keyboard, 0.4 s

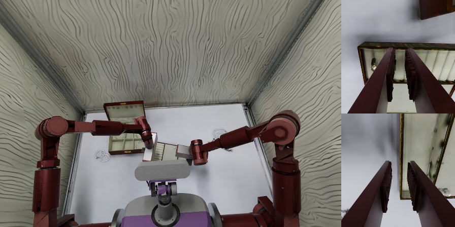R 97 1075 296, -4 100 4, -98 -5 18, 16. L -114 1083 317, 0 100 -1, 15 1 99, 10. Camera 1142, -1 87 49, 100 1 0

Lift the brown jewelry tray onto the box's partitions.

R> x1 L> a2 r1 s2 x1
